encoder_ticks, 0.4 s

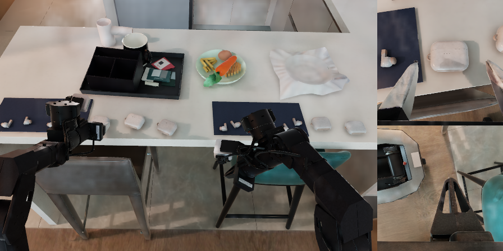R joints 24 129 -118 62 25 -52, 371 -86 66, 9 49 -87, 99 -16 1, 0. L joints 1 125 -76 -10 -4 2, 533 326 51, 82 -6 -58, -8 -100 -1, 81. Camera 5 15 751, 61 2 -79, 6 -100 2
2323,3519,705,2752,2337,1457,0,2058,3473,1183,1934,2001,2076,81

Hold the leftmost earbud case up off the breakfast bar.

2323,3519,708,2751,2338,1457,0,2056,3518,1202,1866,1998,2078,73
